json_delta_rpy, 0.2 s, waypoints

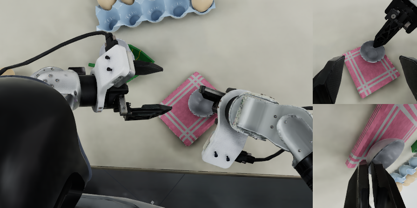R 266 -96 29, 41 43 -80, 14 84 53, 4. L 257 -14 111, 28 -82 -51, -94 -33 1, 67. Camera -17 -195 727, 36 27 -89, 12 -96 -24

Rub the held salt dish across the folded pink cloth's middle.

{"right": {"position": {"x": -3.7, "y": 15.1, "z": -3.8}, "rotation": {"roll": -1.1, "pitch": 0.9, "yaw": 0.0}, "grip": 0.00}, "left": {"position": {"x": -0.1, "y": -0.1, "z": 0.1}, "grip": 0.83}}
